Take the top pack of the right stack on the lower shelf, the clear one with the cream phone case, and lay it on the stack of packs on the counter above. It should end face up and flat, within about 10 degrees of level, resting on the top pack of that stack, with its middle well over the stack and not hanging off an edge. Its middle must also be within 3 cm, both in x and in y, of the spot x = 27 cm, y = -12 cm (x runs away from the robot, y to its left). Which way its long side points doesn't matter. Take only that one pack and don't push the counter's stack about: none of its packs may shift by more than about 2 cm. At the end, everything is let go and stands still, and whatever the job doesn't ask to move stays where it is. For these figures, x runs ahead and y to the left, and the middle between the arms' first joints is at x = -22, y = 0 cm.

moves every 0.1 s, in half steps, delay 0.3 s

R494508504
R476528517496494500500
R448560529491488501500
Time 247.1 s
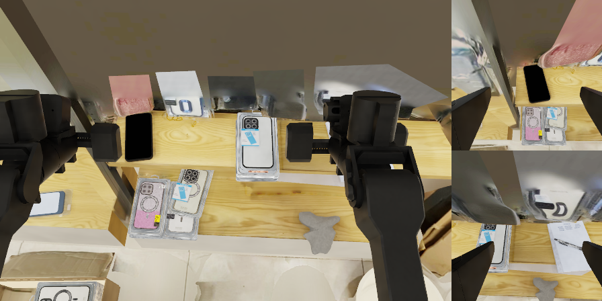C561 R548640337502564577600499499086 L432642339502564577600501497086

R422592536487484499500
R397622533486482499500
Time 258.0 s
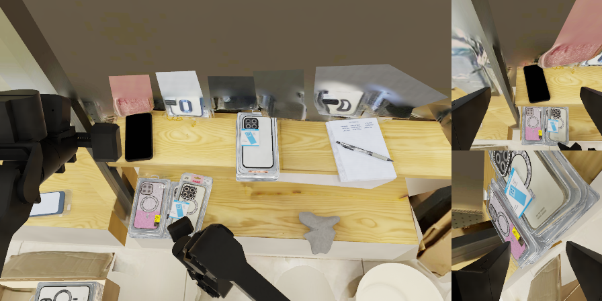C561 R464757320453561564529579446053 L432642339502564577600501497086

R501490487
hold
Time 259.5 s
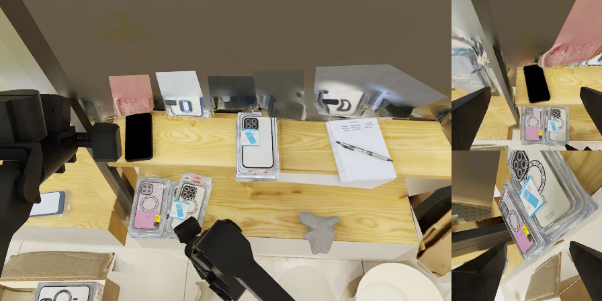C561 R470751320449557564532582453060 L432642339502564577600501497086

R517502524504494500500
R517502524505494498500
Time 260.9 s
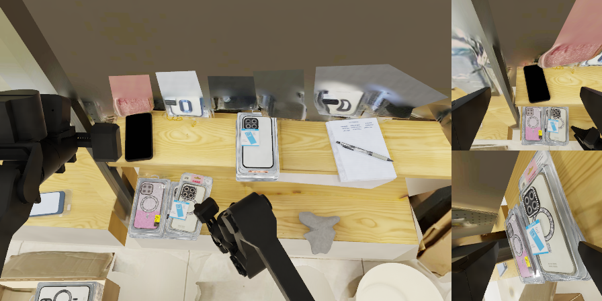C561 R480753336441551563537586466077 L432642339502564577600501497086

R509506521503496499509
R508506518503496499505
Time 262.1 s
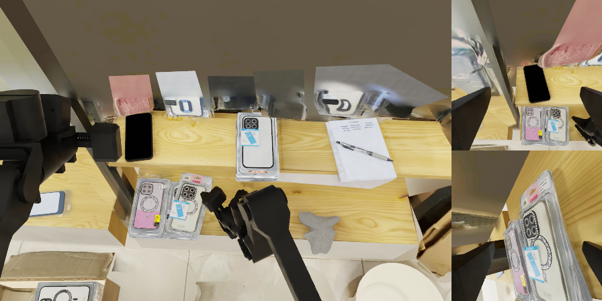C561 R484756346437548562540588473086 L432642339502564577600501497086

R503502508
R503504508500498500500
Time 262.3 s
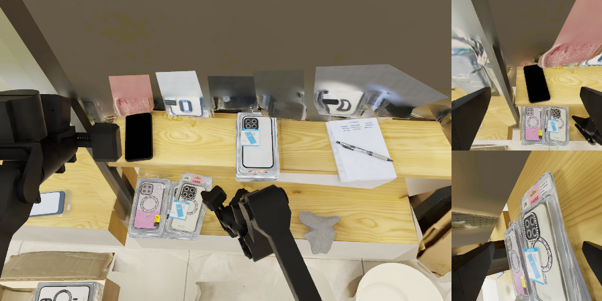C561 R485757347437547562540588474086 L432642339502564577600501497086

R503504508
R502502507
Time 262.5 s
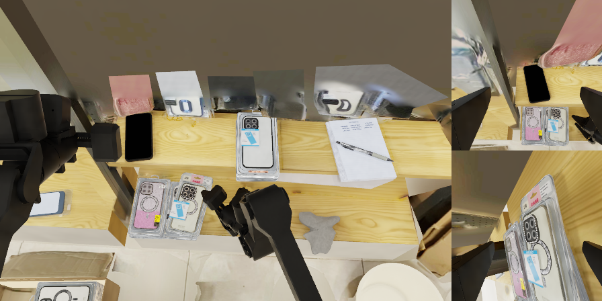C561 R485757348437547562540588474086 L432642339502564577600501497086

R503502508502498501500
R503502508
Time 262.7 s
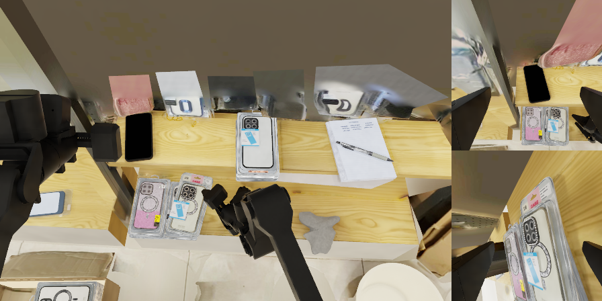C561 R485757348437547561540588474086 L432642339502564577600501497086

R502502505
hold
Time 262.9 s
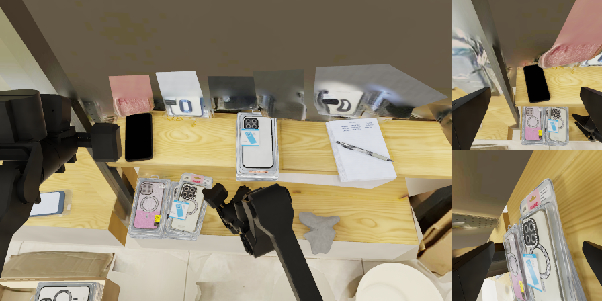C561 R486757349436547561540588475086 L432642339502564577600501497086

hold
hold
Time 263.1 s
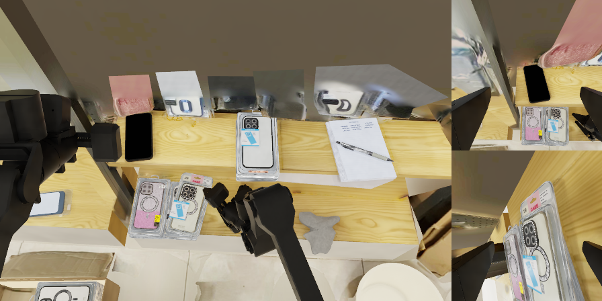C561 R486757350436546561540588476086 L432642339502564577600501497086

R493506508501502498500
R485512516
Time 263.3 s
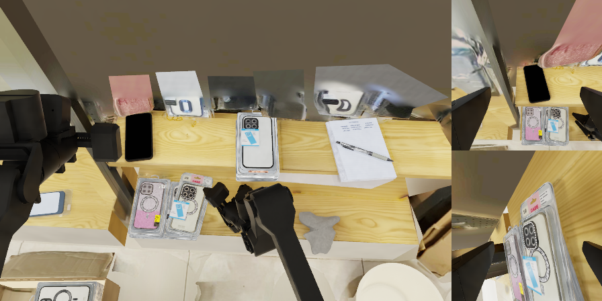C561 R486758350436546561540588476086 L432642339502564577600501497086

R484516519501504498500
R486516520501506498500
R483510521
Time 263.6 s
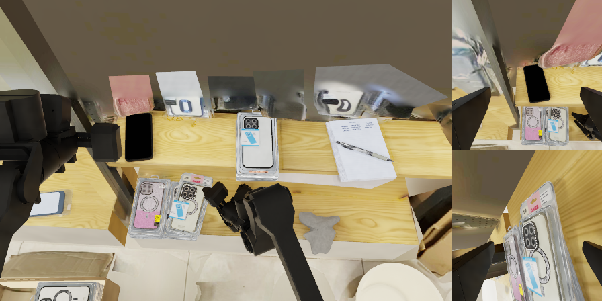C561 R485759351436546562541588476086 L432642339502564577600501497086

R481508522503504499500
R481506521
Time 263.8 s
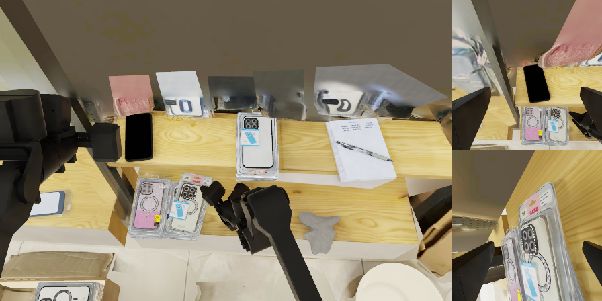C561 R484760353437546562541588476086 L432642339502564577600501497086

R484506519
R490504513
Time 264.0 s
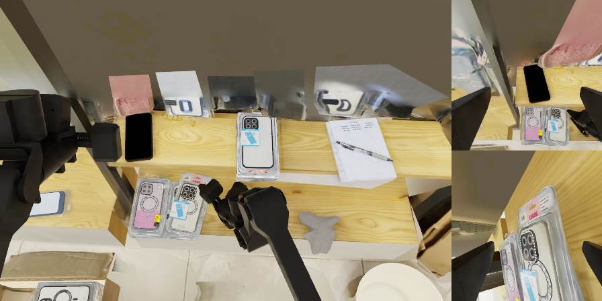C561 R481761355438546564541588476086 L432642339502564577600501497086

R491502512
R489500513
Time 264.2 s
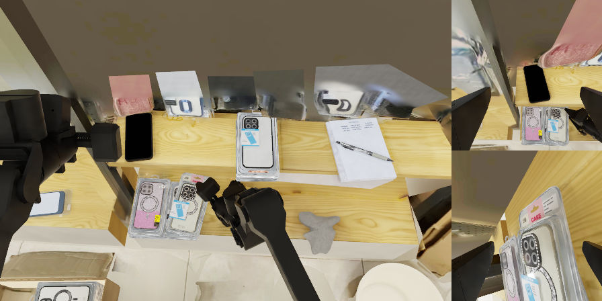C561 R480762357439546565541588476086 L432642339502564577600501497086

R488500515
R489502513
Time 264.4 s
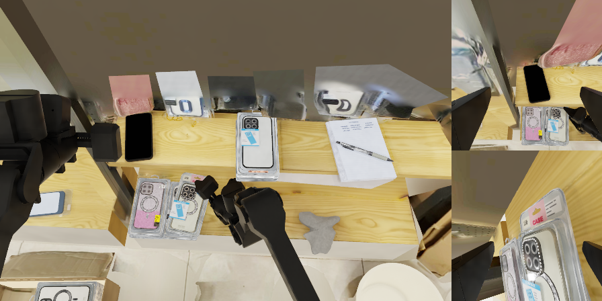C561 R479762358439546564541588476086 L432642339502564577600501497086

R489500511
R490500509
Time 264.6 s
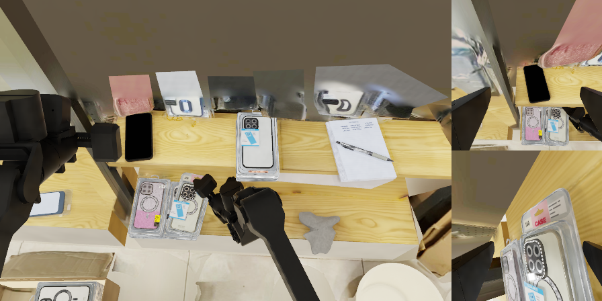C561 R478762360439546564541588476086 L432642339502564577600501497086

R492500510
R495502507
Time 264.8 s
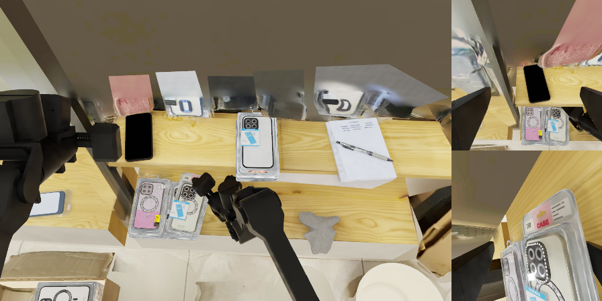C561 R477762361439546564541588476086 L432642339502564577600501497086

R499498502502500501460
R503494499504500500460
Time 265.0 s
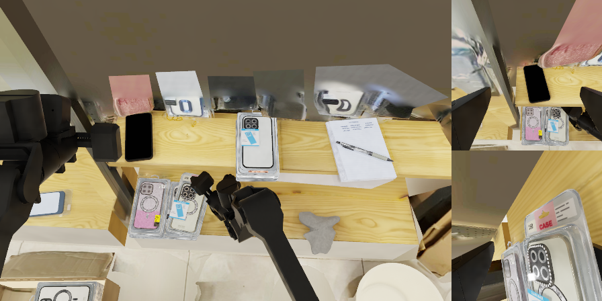C561 R476763362439546564541588476086 L432642339502564577600501497086

R505492498508500501460
R508490497510498502460
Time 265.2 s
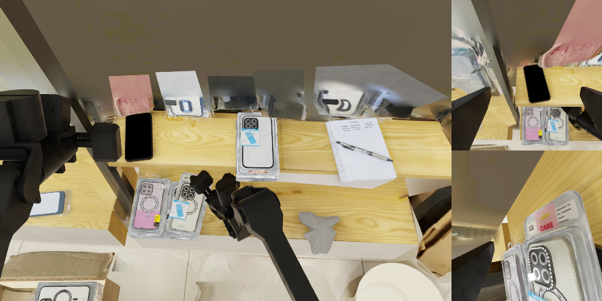C561 R475763362439546564541588476071 L432642339502564577600501497086

R507490494510498502472
R507490494511498500485
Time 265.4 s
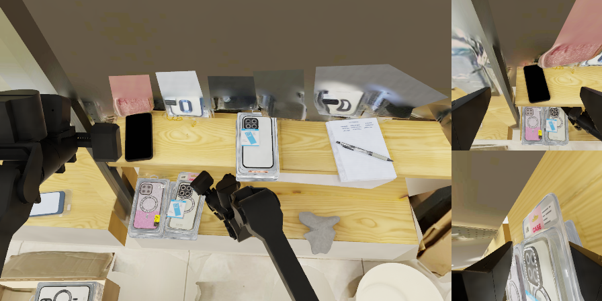C561 R476762362439545565541588477038 L432642339502564577600501497086

R505494493509498499489
R504496495508498501489
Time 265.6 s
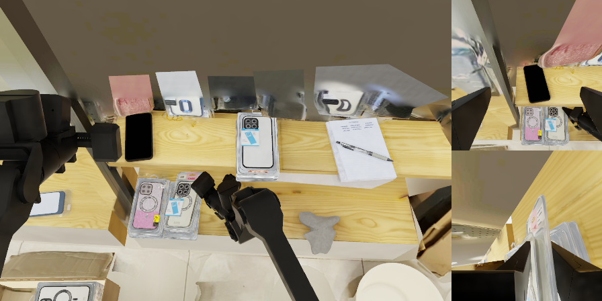C561 R476760362438542566540590481014 L432642339502564577600501497086

R502496494506498500490
R503496497506498500490
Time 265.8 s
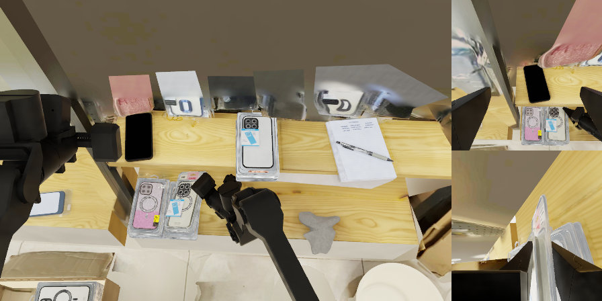C561 R477759361437539568540590486011 L432642339502564577600501497086

hold
hold
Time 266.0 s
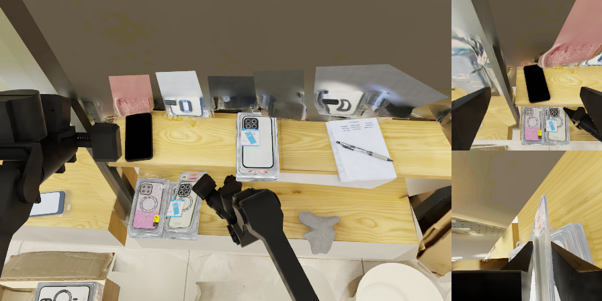C561 R477759361437536568540591488011 L432642339502564577600501497086

hold
hold
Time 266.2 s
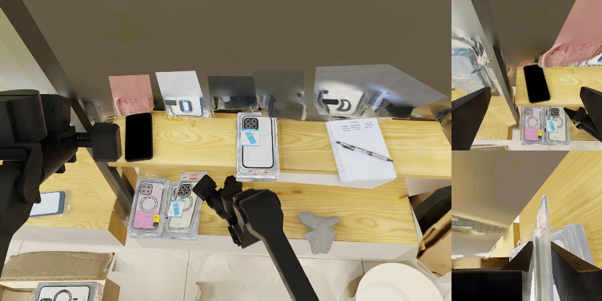C561 R477758361436536568540591490010 L432642339502564577600501497086

hold
hold
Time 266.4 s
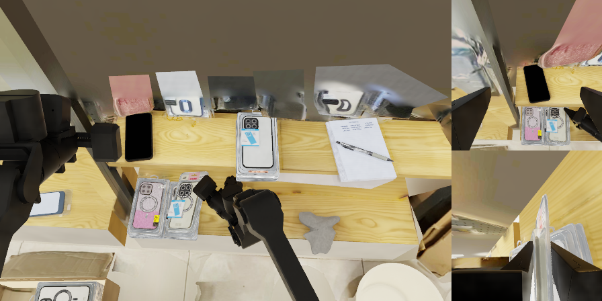C561 R477758361436536568540591490010 L432642339502564577600501497086

R516474463497512492490
R530446428494524487490
R537434409493530484490
R537430416494528487490
R537418426498514495490
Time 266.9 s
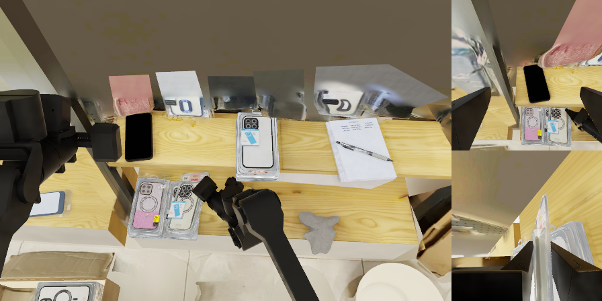C561 R479755356441539571543589487010 L432642339502564577600501497086

R534408436501500503490
R532398446505488510490
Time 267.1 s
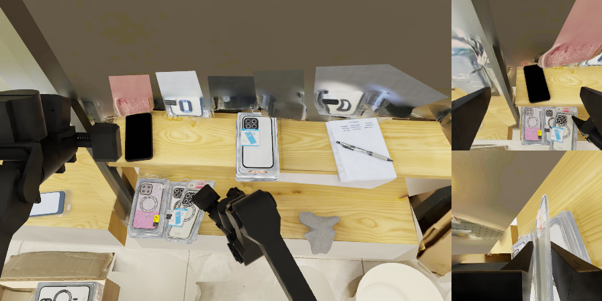C561 R482748347450543575547586481010 L432642339502564577600501497086

R530396450506482513490
R528396451508480514490
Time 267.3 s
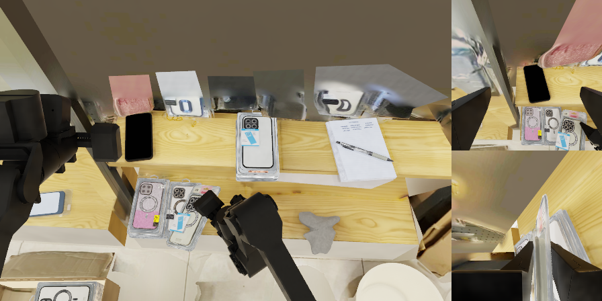C561 R486739340454545577547586478010 L432642339502564577600501497086

R528396451508480514490
R530396451506480513490
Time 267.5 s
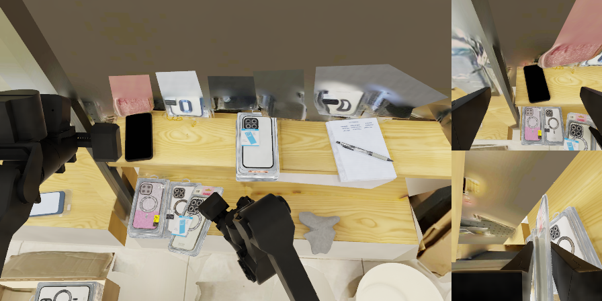C561 R490726334447540575543589483010 L432642339502564577600501497086

R530396451506480513490
R549404463503492503490
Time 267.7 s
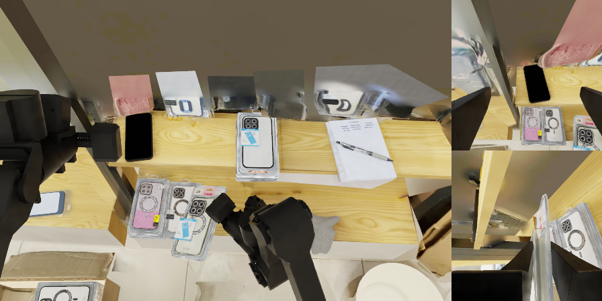C561 R492718331442537573541590487010 L432642339502564577600501497086

R567410477500506496490
R582418489496516488490
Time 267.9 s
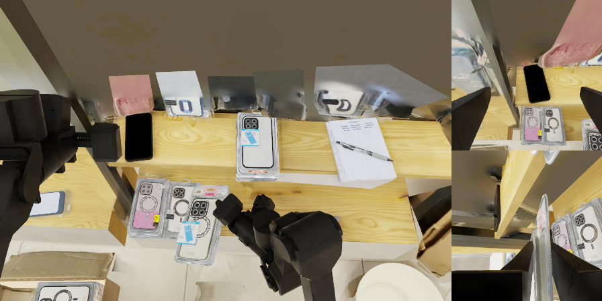C561 R494707326435532569536593491010 L432642339502564577600501497086

R586424493495520485490
R589422496496522483490
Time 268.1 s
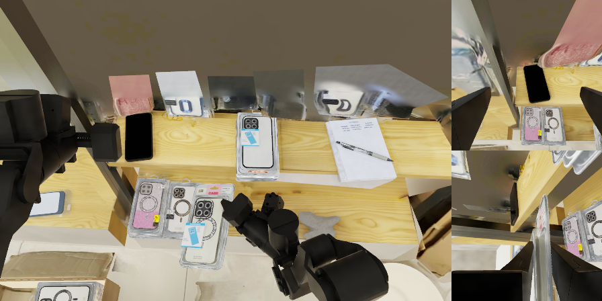C561 R499697323433530568535593493010 L432642339502564577600501497086

R589422496496524483490
R553452497498514489490
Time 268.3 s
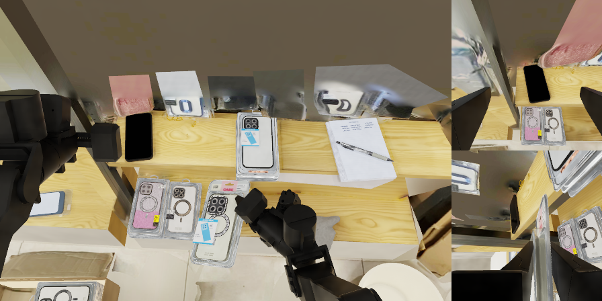C561 R508690323439535572539591489010 L432642339502564577600501497086

R516484498500504496490
hold
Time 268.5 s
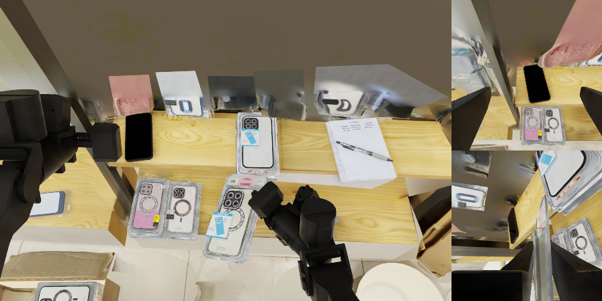C561 R519680322449540576544588483010 L432642339502564577600501497086

hold
hold
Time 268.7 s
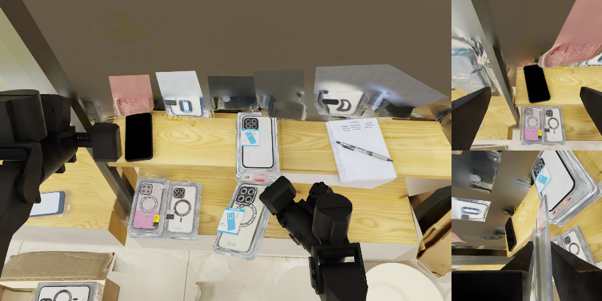C561 R521678322452541577546587482010 L432642339502564577600501497086

hold
R502498505500502500490
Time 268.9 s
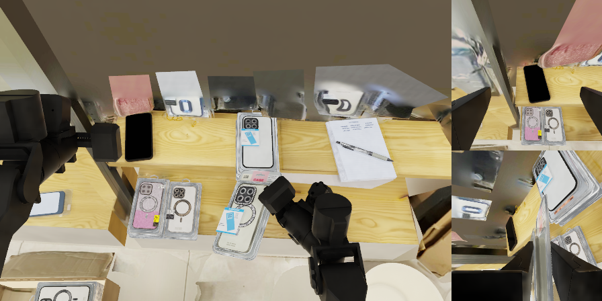C561 R521678322452541577546587482010 L432642339502564577600501497086

R507498522502506501490
R514496542503514503490
R519494561504520506490
R524496576504524506490
R529500586506526507490
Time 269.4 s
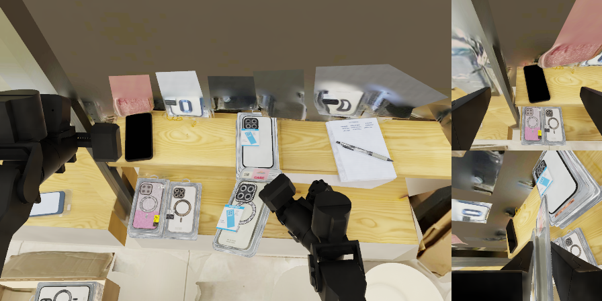C561 R522678326454540579544588481010 L432642339502564577600501497086

R533504592508530507490
R535512593509532510490
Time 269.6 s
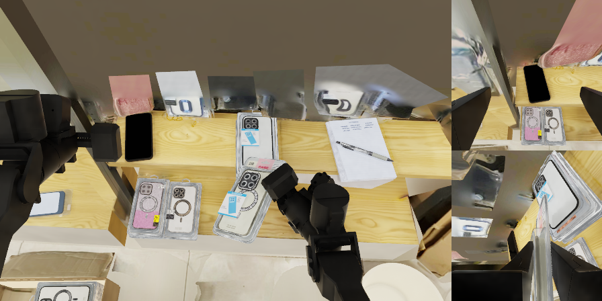C561 R524678333460538583541589479010 L432642339502564577600501497086

R536518589510532513490
R536524583510530513490
